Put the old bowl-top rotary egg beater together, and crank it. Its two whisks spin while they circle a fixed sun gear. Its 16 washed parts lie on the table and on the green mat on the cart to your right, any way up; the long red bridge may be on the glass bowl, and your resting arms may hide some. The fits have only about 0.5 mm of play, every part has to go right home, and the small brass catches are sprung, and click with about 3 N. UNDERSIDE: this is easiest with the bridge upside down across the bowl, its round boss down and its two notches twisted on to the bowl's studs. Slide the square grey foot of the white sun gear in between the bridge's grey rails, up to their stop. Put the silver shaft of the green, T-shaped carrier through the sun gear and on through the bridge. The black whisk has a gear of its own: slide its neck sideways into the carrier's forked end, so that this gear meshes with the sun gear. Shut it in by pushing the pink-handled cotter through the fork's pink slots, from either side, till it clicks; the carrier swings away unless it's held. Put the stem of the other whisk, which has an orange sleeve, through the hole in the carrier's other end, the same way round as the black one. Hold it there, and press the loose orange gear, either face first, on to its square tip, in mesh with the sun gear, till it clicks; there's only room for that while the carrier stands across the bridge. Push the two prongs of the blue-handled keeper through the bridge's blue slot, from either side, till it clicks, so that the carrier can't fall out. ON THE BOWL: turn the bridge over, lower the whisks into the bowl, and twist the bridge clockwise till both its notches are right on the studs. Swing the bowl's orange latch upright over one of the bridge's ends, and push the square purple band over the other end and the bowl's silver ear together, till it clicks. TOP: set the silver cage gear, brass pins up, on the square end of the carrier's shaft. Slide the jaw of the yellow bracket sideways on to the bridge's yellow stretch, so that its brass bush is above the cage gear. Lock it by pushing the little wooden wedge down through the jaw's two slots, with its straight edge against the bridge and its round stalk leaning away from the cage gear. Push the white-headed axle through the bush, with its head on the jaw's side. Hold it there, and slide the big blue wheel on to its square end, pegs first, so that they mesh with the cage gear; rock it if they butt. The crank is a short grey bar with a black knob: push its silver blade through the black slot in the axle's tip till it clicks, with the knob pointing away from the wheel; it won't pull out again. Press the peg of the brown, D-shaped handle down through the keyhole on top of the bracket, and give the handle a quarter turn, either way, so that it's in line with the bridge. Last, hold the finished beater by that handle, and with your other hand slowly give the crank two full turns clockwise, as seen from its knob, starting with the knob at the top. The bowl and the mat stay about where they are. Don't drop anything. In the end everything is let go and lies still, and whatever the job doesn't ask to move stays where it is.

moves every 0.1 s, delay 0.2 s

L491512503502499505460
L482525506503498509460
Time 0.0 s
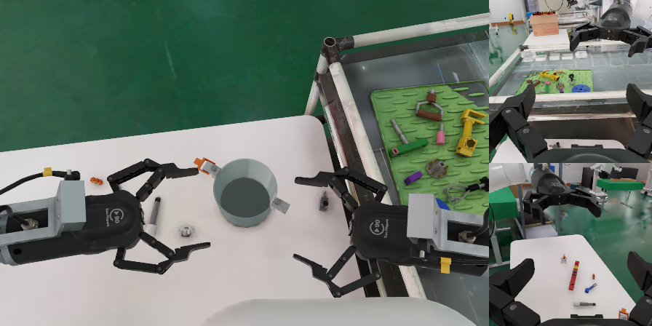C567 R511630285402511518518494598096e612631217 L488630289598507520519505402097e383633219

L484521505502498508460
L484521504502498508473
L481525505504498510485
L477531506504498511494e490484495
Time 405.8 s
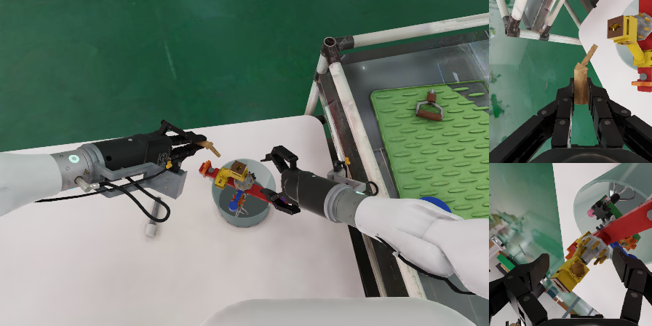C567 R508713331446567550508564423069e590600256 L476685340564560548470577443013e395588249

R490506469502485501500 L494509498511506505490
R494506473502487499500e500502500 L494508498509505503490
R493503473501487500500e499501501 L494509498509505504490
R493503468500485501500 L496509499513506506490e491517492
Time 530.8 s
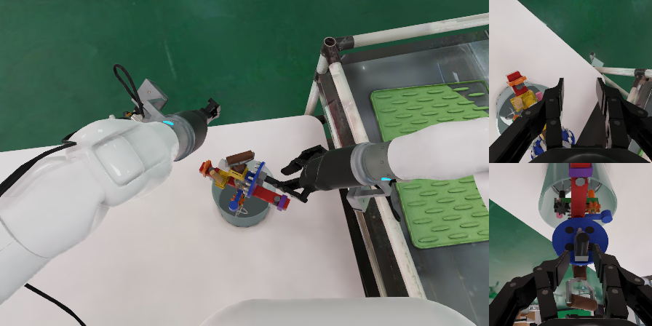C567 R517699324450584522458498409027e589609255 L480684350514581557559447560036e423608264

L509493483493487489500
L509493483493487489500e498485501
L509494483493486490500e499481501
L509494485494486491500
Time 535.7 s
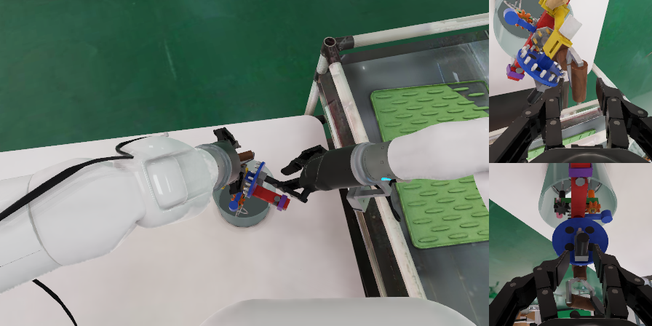C567 R517699324450584522458498409027e589609255 L495689332517587546474459587036e430597266

L503506503500500498500
L504506503
L500503503
hold
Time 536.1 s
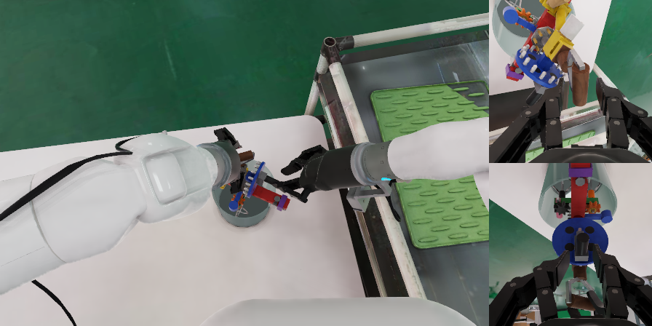C567 R517699324450584522458498409027e589609255 L496691333518587546473460587036e430598266

L500500502500499500464
L501500501500499500464
L501499501500500500476
L501499500500500500483
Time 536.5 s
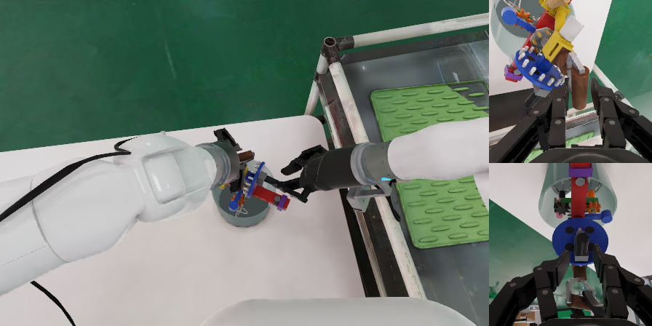C567 R517699324450584522458498409027e589609255 L495692334518587546472460587021e429599266

L501499500500500499483
L501499500500500499483
hold
hold
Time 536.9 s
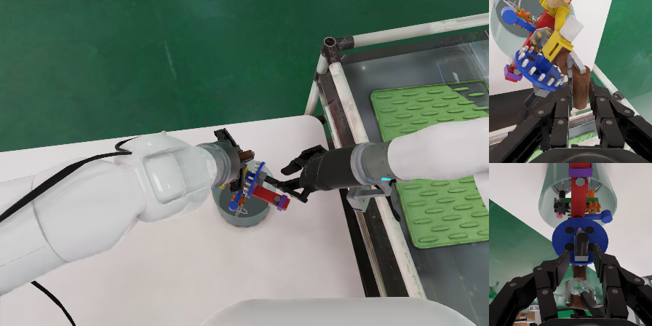C567 R517699324450584522458498409027e589609255 L495692334518587546472460587017e429599266

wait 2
L501500500500503500490
L501500500500506500490
L501500500499509499490
L501500500499512499490
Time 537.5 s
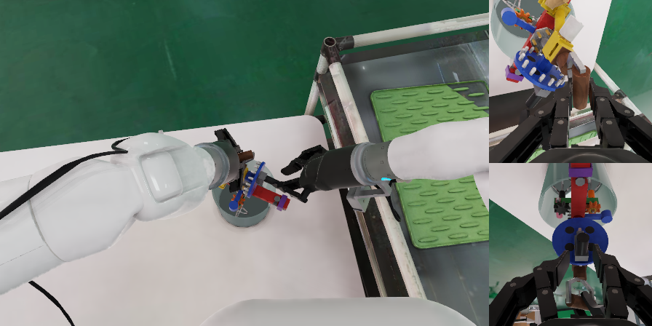C567 R517699324450584522458498409027e589609255 L496692334519587545475460588017e428599266

L500500500499512499490
L501500500500512499490
L501500500500512499490
L500500500499512499490
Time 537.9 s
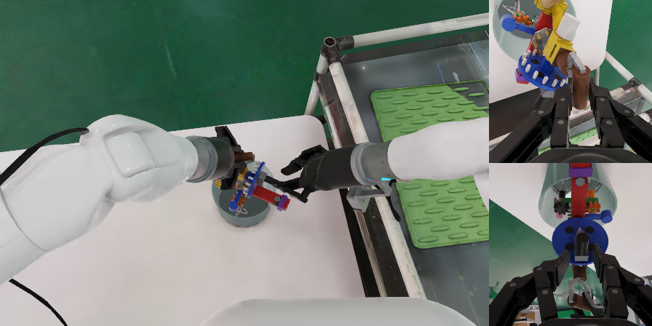C567 R517699324450584522458498409027e589609255 L496692334527587541492460591017e423600265

L500500500499512499490
L501500500499512499490
L501500500499512499490
L500500499499512500490
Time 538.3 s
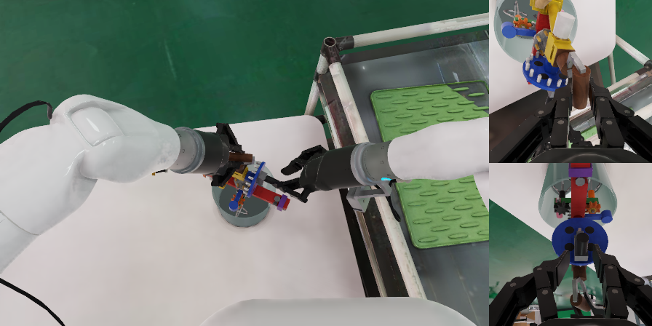C567 R517699324450584522458498409027e589609255 L496692334534587534510460591017e421600264

L501501499499513500490
L501501499499513500490
L501500499498512499490
L500500499498512500490
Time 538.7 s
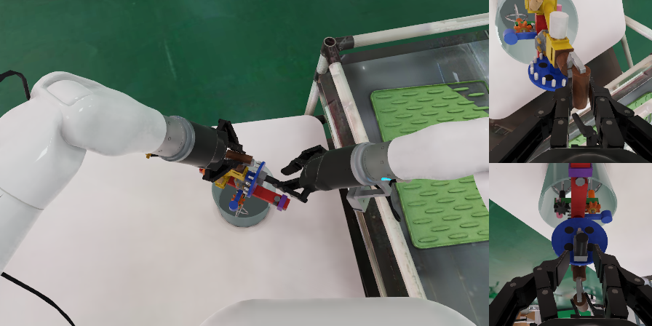C567 R517699324450584522458498409027e589609255 L496692334540588527528460587017e423601265

L501500499499506500490
L501500499
hold
hold
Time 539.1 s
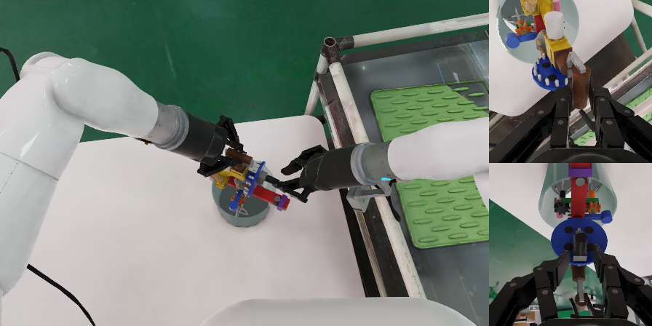C567 R517699324450584522458498409027e589609255 L496692334544588520539461584017e430600266

hold
R497504501
R494508502
R493510502
R496507501
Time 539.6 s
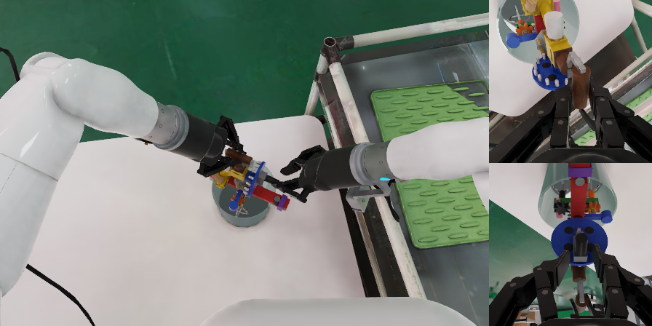C567 R516700325450584522458498409027e588610255 L496692334544588520539461584017e429600266

R498506501
R498507501501500501500
R497508501
R497507501
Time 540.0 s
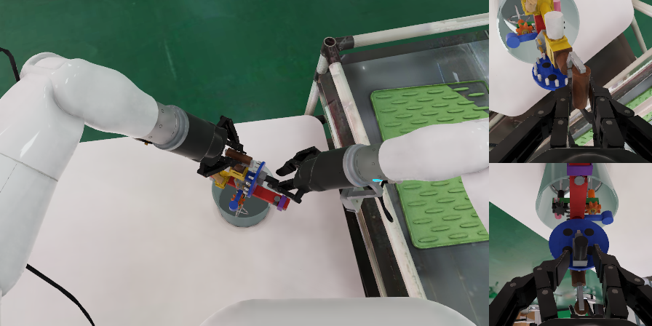C567 R514703325450584522458498409027e587611256 L496692334544588520539461584017e429600266

R497505503
R497503502
R499501501
R500500501500500500473
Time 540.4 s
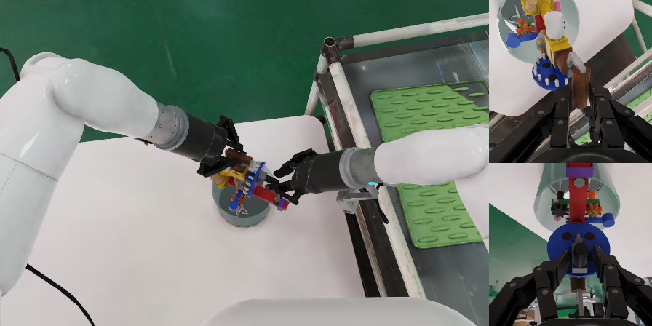C567 R513705325449583522458498409027e586613255 L496692334544588520539461584017e429600266

R500500501500500500473
R499500501500500500484
R499499500500500500487
R499499500500500500487
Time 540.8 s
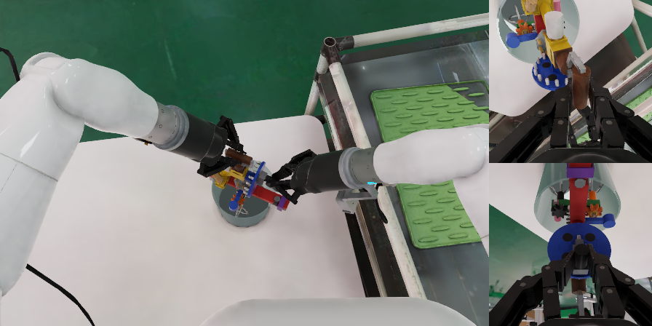C567 R513706326449583522458498409014e586613256 L496692333544588520539461584017e429600266

R499500500500500500487
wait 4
R502500503
R504500507
R504500508
R504502507
R504504508
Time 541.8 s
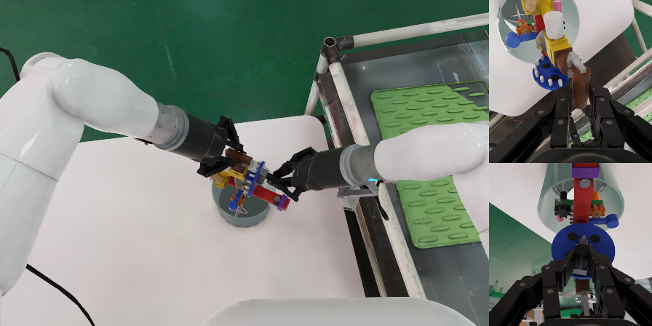C567 R514706327449583522458498409014e584613257 L496692333544588520539461584017e429600266

R504504507
R503505506
R503506506
R503506505
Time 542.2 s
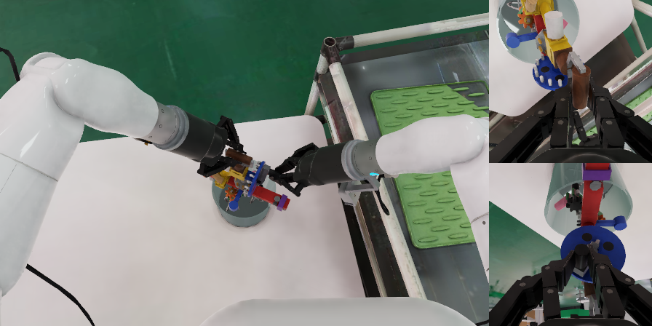C567 R515707330449583522458498409014e581613258 L496692334544588520539461584017e429600266

R502507504
R502508503
R502508503
R501509502
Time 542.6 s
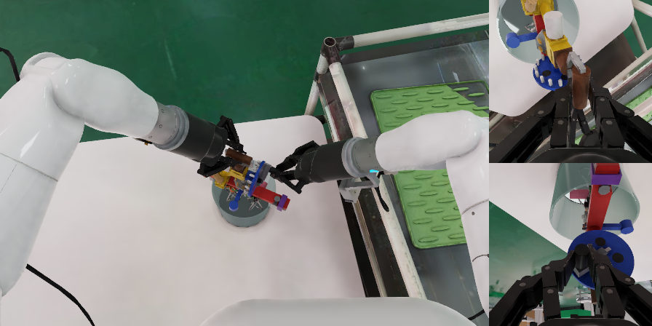C567 R516710332449583522458499409014e577614260 L496692334544588520539461584017e429600266

R501511501
R501510500
R500511498
R500511497
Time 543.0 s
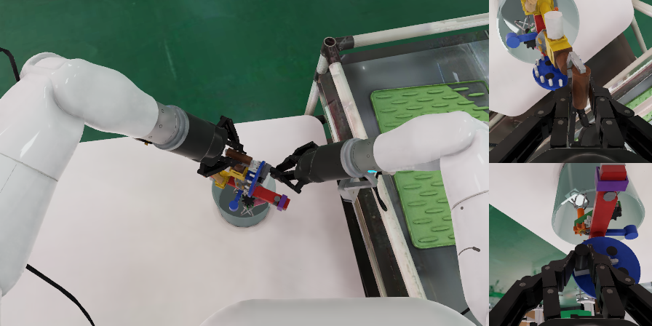C567 R516713333449583522458498409014e574615261 L496692334544588520539461584017e429600266

R500510497
R499510496
R499510495
R499509494
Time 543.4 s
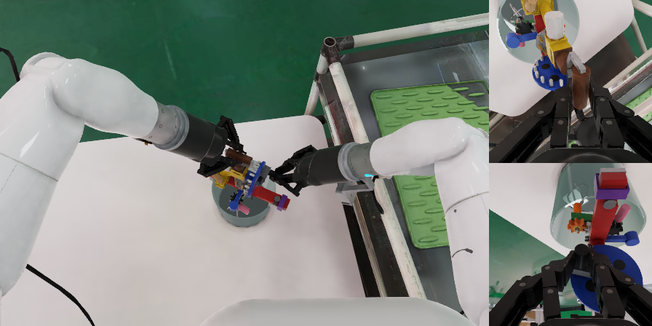C567 R516716333449583522458498409014e573617260 L496692334544588520539461584017e429600266

R499508493
R498508492
R498507492
R498505491
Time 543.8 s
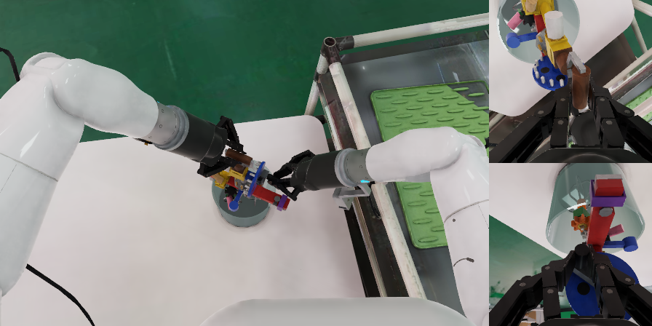C567 R515719331449583523457499410014e575619259 L496692333544588520539461584017e429600266

R497504490
R497504491
R498503491
R498501492
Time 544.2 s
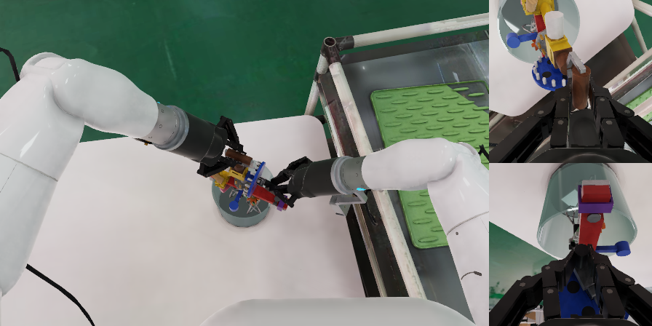C567 R513722327449583522458498409014e579621256 L496692333544588520539461584017e429600266

R499501493
R499500493
R499498493
R499498493
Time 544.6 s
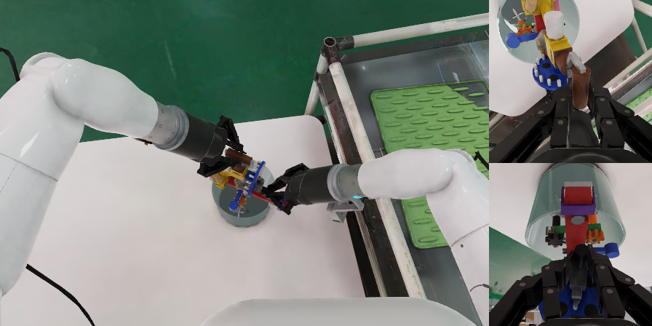C567 R511722325449583522458498409014e582622255 L496692333544588520539461584017e429600266

R499497494
R499496494
R500496494
R500495494
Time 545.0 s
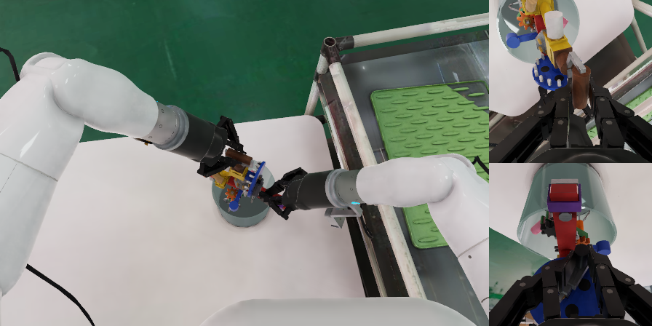C567 R510720322449583522458498409014e585622253 L496692333544588520539461584017e429600266

R500493495
R500493495
R501492496
R501491497
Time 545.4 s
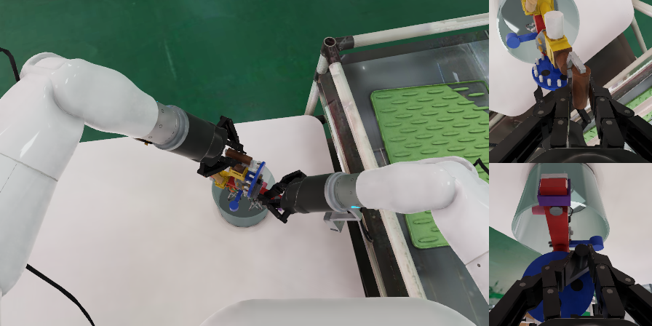C567 R509718319449583522457498410014e587621252 L496692333544588520539461584017e429600266

R501492498
R502492499
R502491499
R502491500
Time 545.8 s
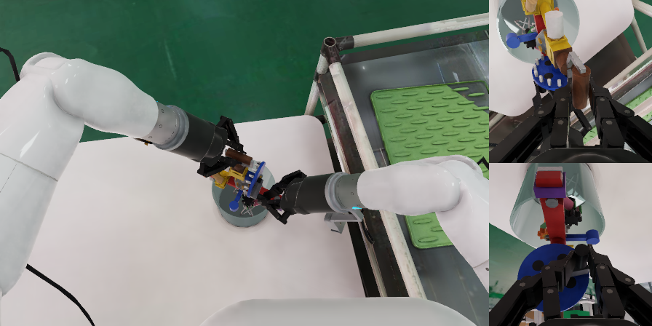C567 R509715318449583522458498409014e589619252 L496692333544588520539461584017e429600266

R503491501
R503490502
R503491502
R503491504
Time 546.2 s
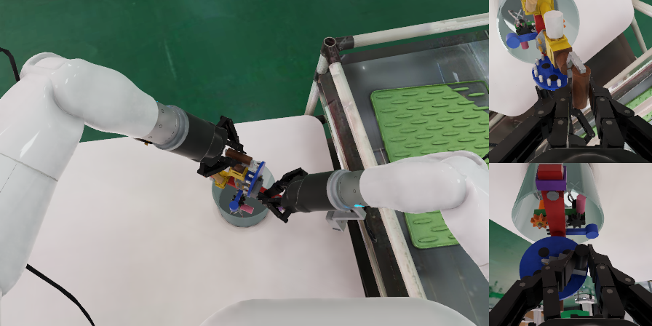C567 R509711318449583522458498409014e590617252 L496692333544588520539461584017e429600266

R504491506
R504492506
R504493506
R505493507
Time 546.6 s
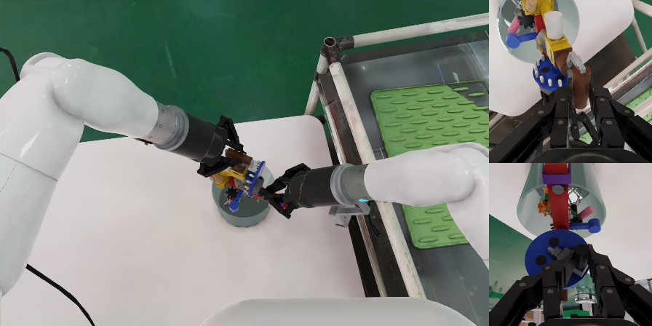C567 R510708320449583522458498409014e589615253 L496692333544588520539461584017e429600266

R505494508
R505495509
R505496509
R505497509
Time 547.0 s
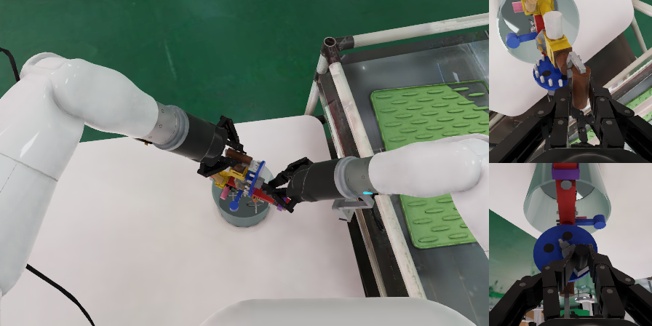C567 R511706322449583522458498409014e588614254 L496692333544588520539461584017e429600266

R505498510
R505499510
R505500509
R505502508
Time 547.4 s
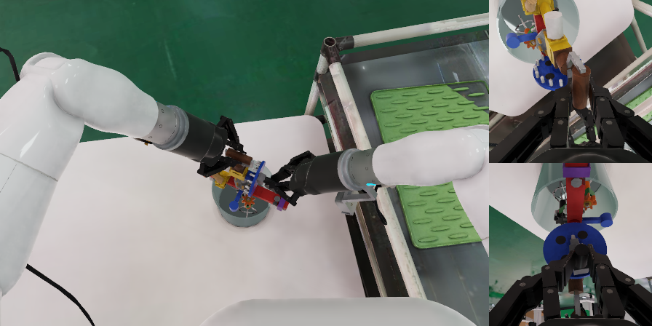C567 R513705325449583522458498409014e586613256 L496692333544588520539461584017e429600266

R504503508
R504503507
R503504506
R503506506
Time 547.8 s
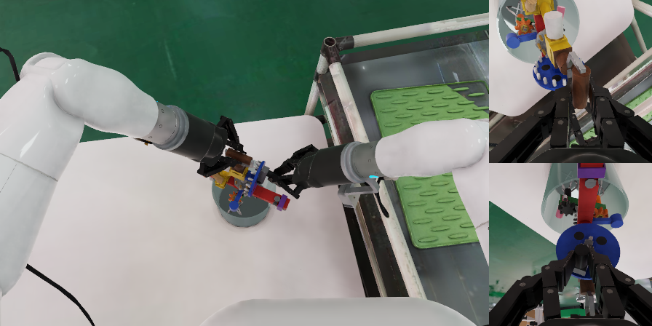C567 R514706329449583522458498409014e583613257 L496692333544588520539461584017e429600266

R503506506
R503506504
R502507504
R502508504
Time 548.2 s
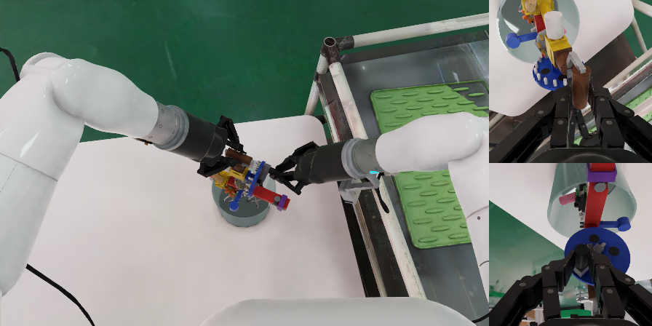C567 R515708331449583522458499409014e579613259 L496692333544588520539461584017e429600266

R502509503
R501510501
R501509501
R501510500
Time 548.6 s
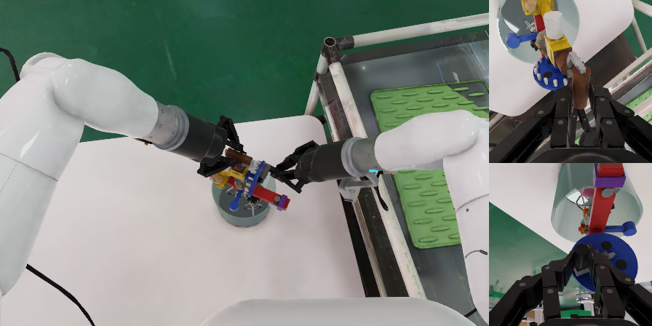C567 R516711333449583522458499409014e575614260 L496692333544588520539461584017e429600266

R500511499
R500510498
R499510497
R499510496
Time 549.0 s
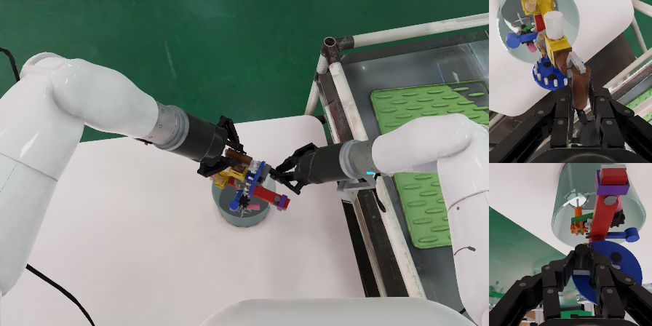C567 R516714333449583522458498409014e573616261 L496692333544588520539461584017e429600266

R499510496
R499509495
R499508494
R499507493
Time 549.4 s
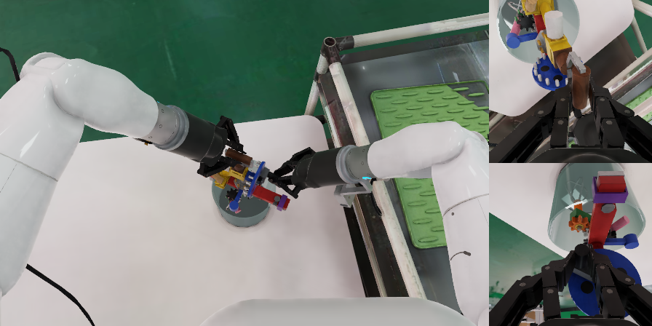C567 R515718332449583522458498409014e574618260 L496692333544588520539461584017e429600266

R499506493
R498506491
R498506491
R498504491
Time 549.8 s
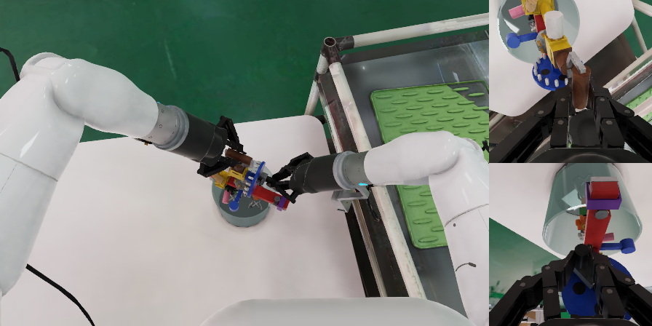C567 R514720330449583523457498410014e576620258 L496692333544588520539461584017e429600266

R498503491
R498502492
R498501492
R499499493
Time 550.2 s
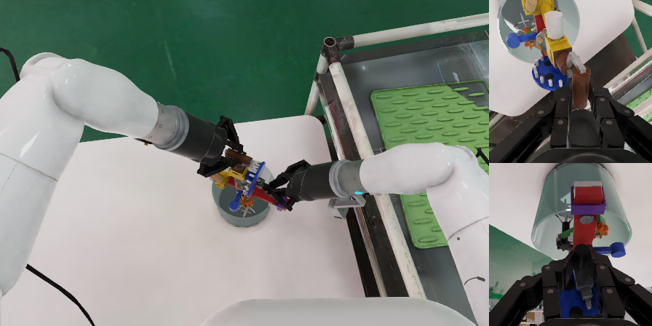C567 R512722326449583522458498409014e580622256 L496692333544588520539461584017e429600266

R499499493
R499498493
R499497493
R499497494
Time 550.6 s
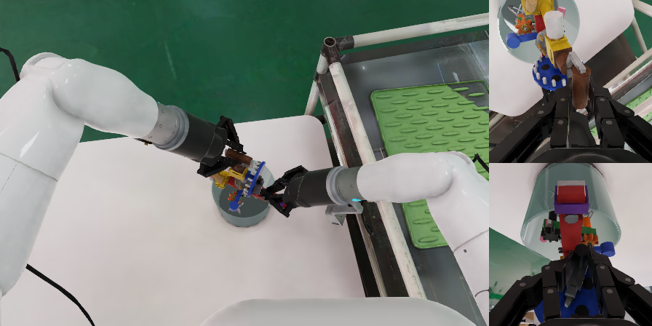C567 R511721323449583522458498409014e583622254 L496692333544588520539461584017e429600266

R500496495
R500494494
R500494494
R501493496
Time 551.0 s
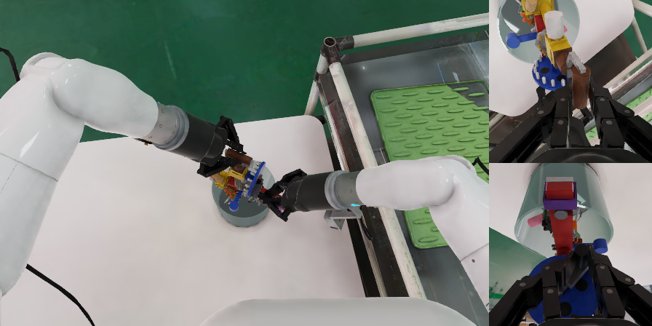C567 R510719321449583522457498410014e586622253 L496692333544588520539461584017e429600266

R501493496
R501493497
R502492498
R502490498
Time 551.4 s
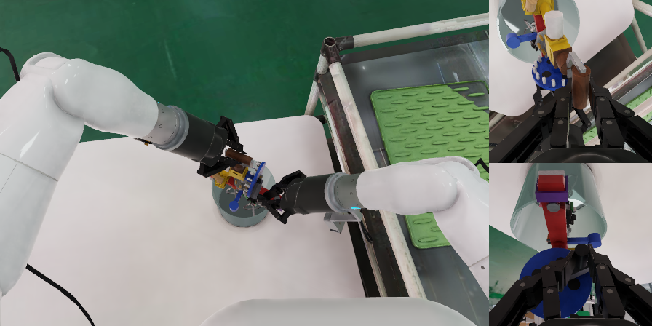C567 R509717319449583522457498410014e588620252 L496692333544588520539461584017e429600266

R502491499
R502491500
R503491501
R503491502
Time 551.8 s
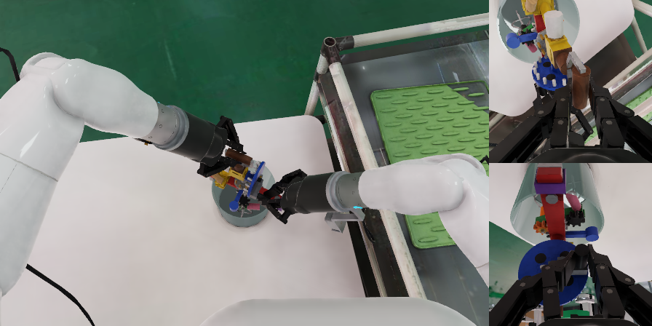C567 R509713318449583522458498409014e590619252 L496692333544588520539461584017e429600266

R503491503
R504491504
R504491505
R504492506
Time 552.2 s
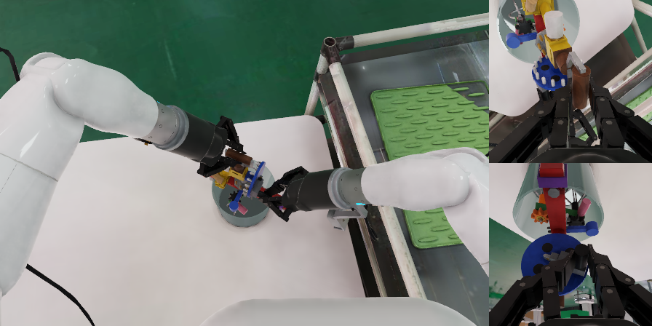C567 R509710319449583522458498409014e590617252 L496692333544588520539461584017e429600266

R504492507
R504493507
R505494508
R505495509
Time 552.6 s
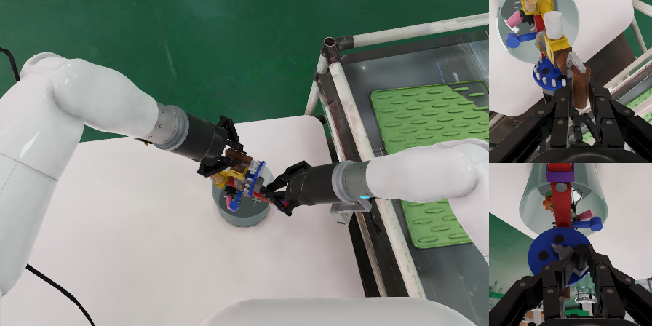C567 R510707321449583522458498409014e589615253 L496692334544588520539461584017e429600266

R505496508
R505497509
R506498510
R505498509
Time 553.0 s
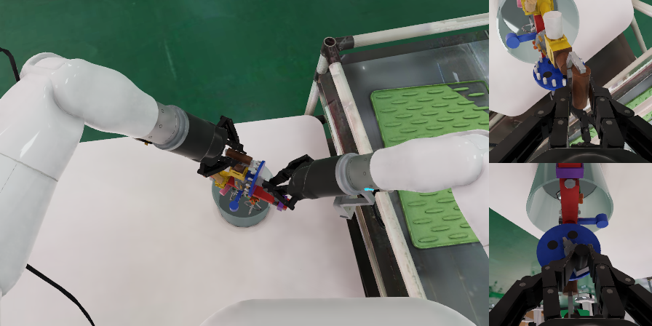C567 R512706324449583522458498409014e587614255 L496692334544588520539461584017e429600266

R504499506
R503501505
R504502506
R504502507
